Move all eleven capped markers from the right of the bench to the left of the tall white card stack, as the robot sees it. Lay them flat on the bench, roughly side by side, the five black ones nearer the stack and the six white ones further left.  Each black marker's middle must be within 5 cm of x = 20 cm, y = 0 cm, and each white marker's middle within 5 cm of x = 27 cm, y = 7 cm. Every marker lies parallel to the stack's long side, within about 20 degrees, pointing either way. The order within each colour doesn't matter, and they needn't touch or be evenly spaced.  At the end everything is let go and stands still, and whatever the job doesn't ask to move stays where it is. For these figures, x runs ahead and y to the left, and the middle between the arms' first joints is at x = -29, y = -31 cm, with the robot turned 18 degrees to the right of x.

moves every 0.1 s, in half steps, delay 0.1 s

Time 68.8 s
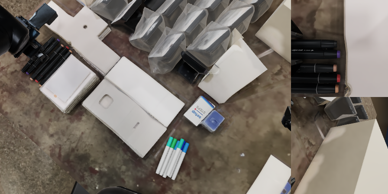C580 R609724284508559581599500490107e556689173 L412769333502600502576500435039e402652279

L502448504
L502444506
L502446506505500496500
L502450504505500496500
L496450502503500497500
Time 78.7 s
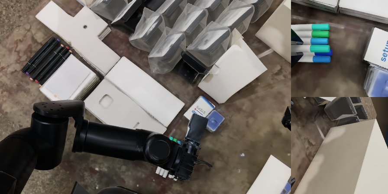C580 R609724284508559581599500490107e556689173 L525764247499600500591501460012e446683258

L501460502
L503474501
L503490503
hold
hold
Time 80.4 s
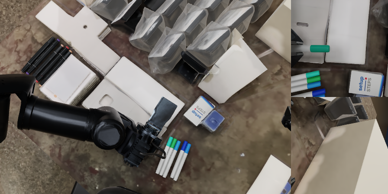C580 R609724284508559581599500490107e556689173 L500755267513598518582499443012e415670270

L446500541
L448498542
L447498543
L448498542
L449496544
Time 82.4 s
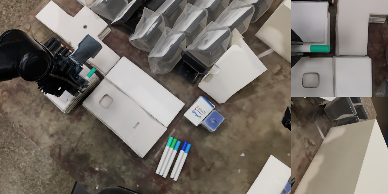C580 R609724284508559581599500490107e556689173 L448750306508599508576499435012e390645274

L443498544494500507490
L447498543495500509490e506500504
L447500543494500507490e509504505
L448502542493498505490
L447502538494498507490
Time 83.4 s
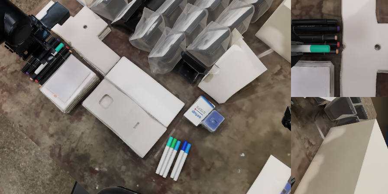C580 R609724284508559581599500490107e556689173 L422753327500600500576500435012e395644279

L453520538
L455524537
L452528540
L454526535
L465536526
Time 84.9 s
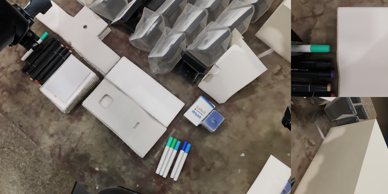C580 R609724284508559581599500490107e556689173 L407770340500600501576501435012e415656282

L506512493e516514497
L506508493e507508497
L509504492
L509502490
L505502491
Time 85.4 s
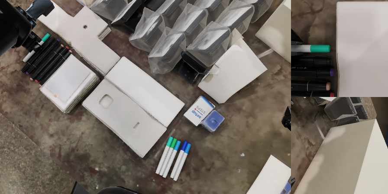C580 R609724284508559581599500490107e556689173 L409772339500600501576501435012e415658282

L499502494
L498502496
L498502496
L500502496
L500502496
hold
L497502499498500501514
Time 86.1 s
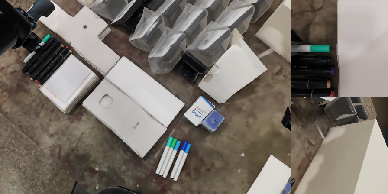C580 R609724284508559581599500490107e556689173 L409772339500600500577500436012e414657282

L496500502498500501507
L497498503500502500505
L500494504
L500484504
L500476504
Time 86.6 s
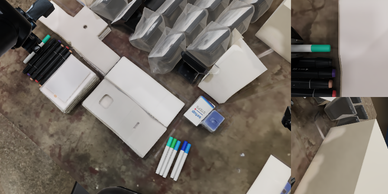C580 R609724284508559581599500490107e556689173 L408771338500600499576500435019e413656282

L501460506
L501446506
L501442508506500498500
L502444510508500494500
L501448506508500492500
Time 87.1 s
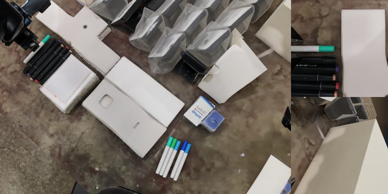C580 R609724284508559581599500490107e556689173 L408760338501600502576500435019e402649281

L501448506508500492500
L501466506505500496500
L501484506
L502496504
L502496504
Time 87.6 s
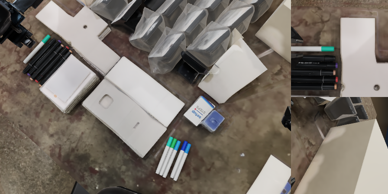C580 R609724284508559581599500490107e556689173 L408754338505600504576499435019e395644279

L502496504
L500496504
hold
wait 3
L521500482
L542500466504500498500
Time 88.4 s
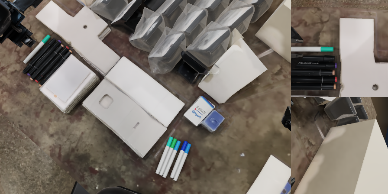C580 R609724284508559581599500490107e556689173 L411753337504600506577501436019e394644278

L557502456
L552502454
L553502455501502497500
L553502455
L552502454501500497500
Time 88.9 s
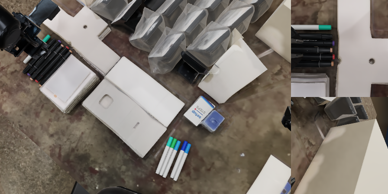C580 R609724284508559581599500490107e556689173 L424753327506599508577501436019e390644275

L554502453503500497500
L552502454503502497513
L552502454500502496513
L554502455500500496509
L553502455e498522486
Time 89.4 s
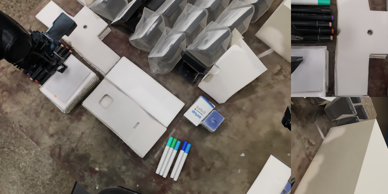C580 R609724284508559581599500490107e556689173 L436753318508599510577501436031e389646272

L554502455501502497500e500524485
L557502451
L557504451501500497500
L557502456503500497500
L558504453
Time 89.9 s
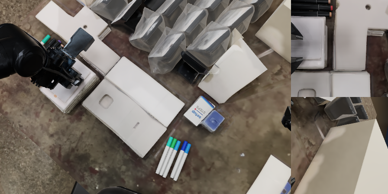C580 R609724284508559581599500490107e556689173 L448753308509599513577501436031e389650270

L555504452500500496500
L558506453502498495500
L555508452
L556510449500496496500
L555512452500494496500
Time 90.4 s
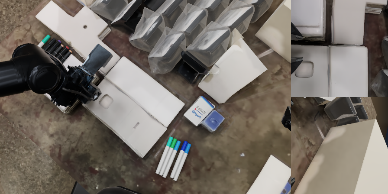C580 R609724284508559581599500490107e556689173 L462754298511598516578501438031e392656268

L554514448501496497500
L556512449501496497500
L556512447498496496500e521542478
L554510448498496496500e523542477
L555508450
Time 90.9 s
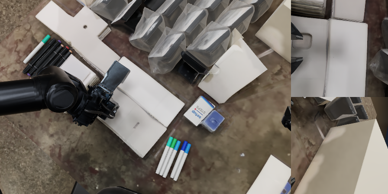C580 R609724284508559581599500490107e556689173 L475756287512598518581501441031e397664265

L555506452499498498500
L555504452
L556504447
L556502449
L556502447
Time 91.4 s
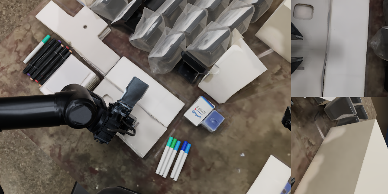C580 R609724284508559581599500490107e556689173 L489756276512597519582501442031e406673262

L555504450
L553504451
L553504451e540534472
L553504451e541534469
L552506449496496500500
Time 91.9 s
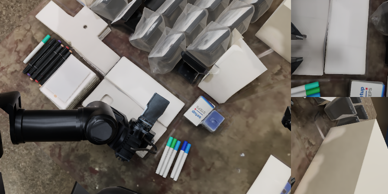C580 R609724284508559581599500490107e556689173 L501757266512598518581501442031e415679258

L554506453496494502500
L554508453494494502500
L553508451493494503500
L551510452491490504500
L553512451491488504500
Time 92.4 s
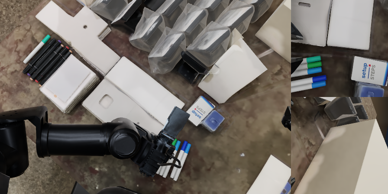C580 R609724284508559581599500490107e556689173 L515758255508599515586501449031e429685252

L531510467493494503500
L526508469493494503500
L527510473493492505500
L534508468493492503500
L520506480
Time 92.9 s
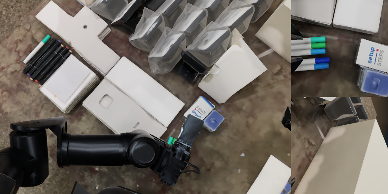C580 R609724284508559581599500490107e556689173 L523760249505599510589501454031e438687248

L514506483496496502500e515496509
L514506483e516496511
L516504487498498501500
L514502487
L512502488498498501500
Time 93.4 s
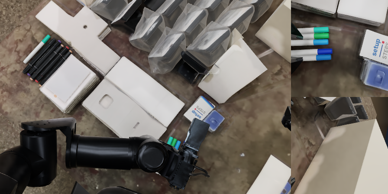C580 R609724284508559581599500490107e556689173 L526761246504600508590500456031e442687249

L510502489498498501500
L510504487496498502500e514494511
L510504487e513494516
L508502494500498500500
L507500495
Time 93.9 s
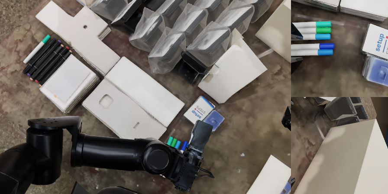C580 R609724284508559581599500490107e556689173 L528762244503600507591500458031e444687249

L502500495
L500500496
L500502496
L500502496
hold
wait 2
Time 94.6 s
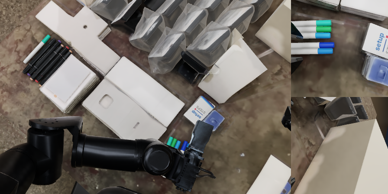C580 R609724284508559581599500490107e556689173 L528762244503600506591500458031e445687249

hold
L503514501496498502500
L503524503494496502500
L502526506495496504500
L503514507
L502510506e507492517
L502512506e506492519
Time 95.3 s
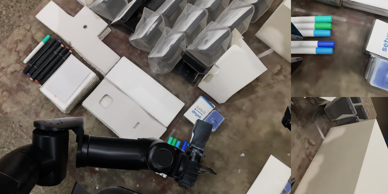C580 R609724284508559581599500490107e556689173 L529767243501600502592500461031e448686249

L498514510
L498508505
L501506502
L502508504
L500512504
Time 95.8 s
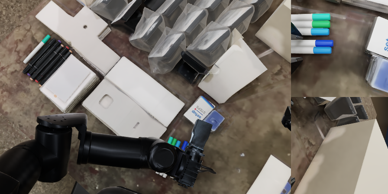C580 R609724284508559581599500490107e556689173 L529770244501600502592500460031e449686251

L500508504
L501504502e504494514
Le502494514
L499500507
L499500507
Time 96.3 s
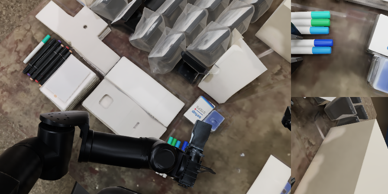C580 R609724284508559581599500490107e556689173 L529771244501600503592500460031e450685252

L500500504
hold
hold
L501502502
L500508500
L500506500500500500485
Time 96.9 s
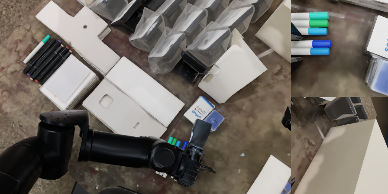C580 R609724284508559581599500490107e556689173 L528772245501600503592500461029e450685252

L499502498500500500485
L501500497500500500489
L501500497500500500493
L501500497500500500493
L501500497500500500493
L501476497500500500477
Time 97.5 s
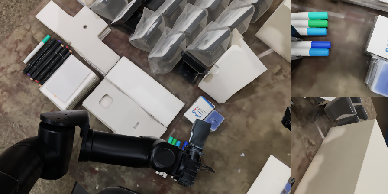C580 R609724284508559581599500490107e556689173 L528771244500600503592501460024e449685253

L500454500
L503442501
L502440504
L503462503
L503486503e497494514
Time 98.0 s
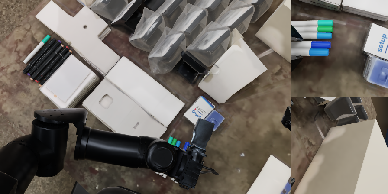C580 R609724284508559581599500490107e556689173 L529760244501600503592500460024e447684254

Le499494513
L500500504
hold
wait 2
L477494518505508496490
L453488538510514493490
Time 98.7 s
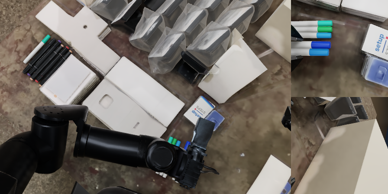C580 R609724284508559581599500490107e556689173 L528759245502600504591499459024e444683257

L448490542514512496490
L451488539511514495490
L447486538510516493490
L448490542511512495490
L451490539509510496490
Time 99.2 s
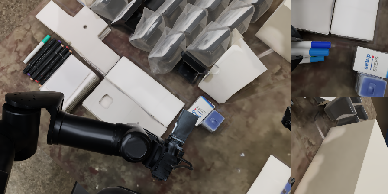C580 R609724284508559581599500490107e556689173 L514757256508599513586500449024e430679263

L448490540508512494490
L448492540507510497490
L448496540506506498490
L447496543
L446498541503502501490
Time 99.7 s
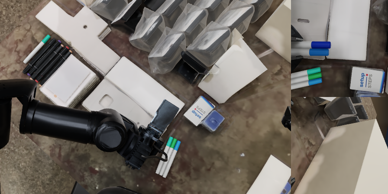C580 R609724284508559581599500490107e556689173 L500755266512598517582500443024e416672268

L450496541
L449496544
L449498544
L449498544
L445498544
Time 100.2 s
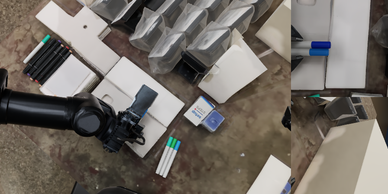C580 R609724284508559581599500490107e556689173 L487755276513598517582500442024e405665270

L449498544
L451496543
L447494545500502500490
L447492545
L447490545501504502490
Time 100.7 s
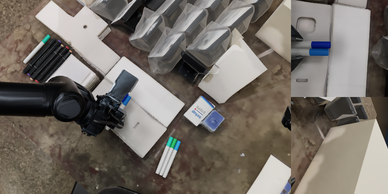C580 R609724284508559581599500490107e556689173 L475754286513598517581499441024e397658271

L446490545499506503490
L448490546
L448488546499504503490
L446486545497506503490
L449486548e483482496
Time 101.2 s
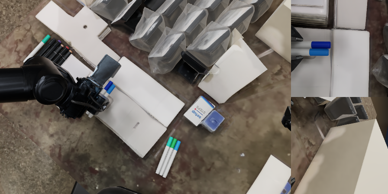C580 R609724284508559581599500490107e556689173 L463752294512598513578499437024e392651272

L451488547500502504490e485486496
L444494542496502506490
L447494543498502505490
L448494546498500505490
L444496546497500508490
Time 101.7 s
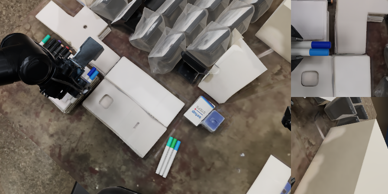C580 R609724284508559581599500490107e556689173 L450750304509599510576500435024e389647272

L447496545499498507490
L449496544499498507490
L444498546497500508490
L449500544499500507490
L450502541498498505490
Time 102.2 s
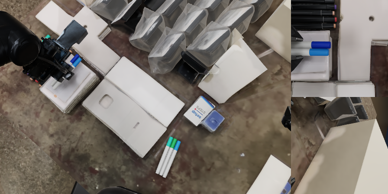C580 R609724284508559581599500490107e556689173 L436750316502600508576504435024e390644274

L446504541496500506490
L448502540499498507490
L454508540
L449514544499500503490
L452514540
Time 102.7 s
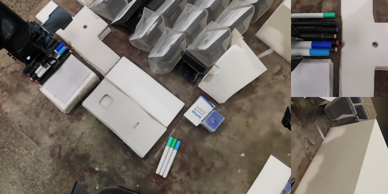C580 R609724284508559581599500490107e556689173 L424752325499600506576505435024e391644276

L455514541e515514504
L451520543e518518505
L454520535
L456524534
L452526540
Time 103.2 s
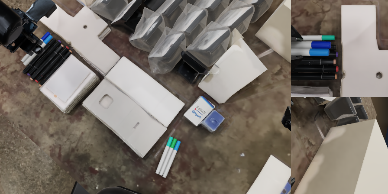C580 R609724284508559581599500490107e556689173 L412756335499600506576505435024e396646278

L456524539
L466532528
L480538520
L483538512
L483534507
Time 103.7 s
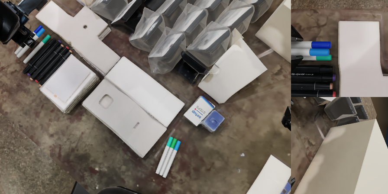C580 R609724284508559581599500490107e556689173 L405764342499600507576505435024e404651281

L486526504
L492516501
L497514499
L499516498
L499516498
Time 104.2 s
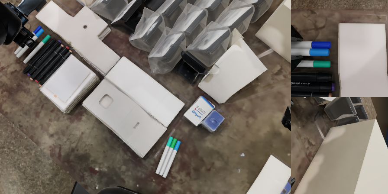C580 R609724284508559581599500490107e556689173 L403768343499600507576505436024e410655281

L499514498
L499512498
L500514496
L498514496
L498510496
